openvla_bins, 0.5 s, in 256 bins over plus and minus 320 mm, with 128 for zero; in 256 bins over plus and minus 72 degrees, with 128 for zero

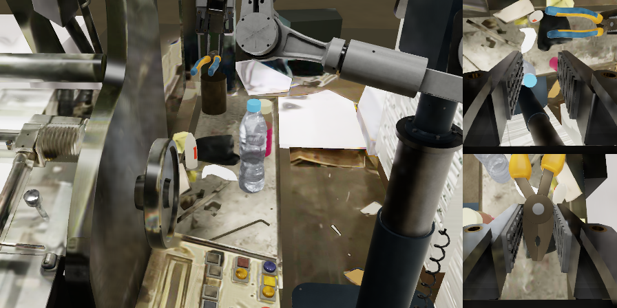R -43 -257 1168, -4 100 7, -99 -5 9, 24. L -25 -258 900, -9 63 77, 15 -76 63, 28. Camera 699, 0 -84 -55

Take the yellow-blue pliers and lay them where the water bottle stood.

143 148 190 128 129 129 0 128 128 128 128 128 128 91
